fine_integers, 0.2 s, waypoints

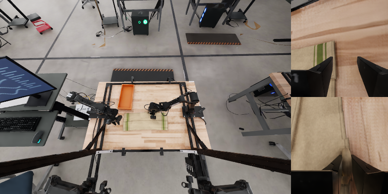R -2 -32 17, 1 63 -78, 100 -2 0, 12. L -134 286 67, -56 -33 -76, 0 92 -40, 35. Camera -288 -9 1029, 42 1 -91, -1 -100 -2
-184,-3182,1689,-18432,-18124,-6547,1189,-13450,28638,6672,-1574,-25058,5220,3546

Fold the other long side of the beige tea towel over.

-227,-3205,1918,-18436,-18129,-6542,520,-13461,28660,6668,-1590,-25067,5221,3620
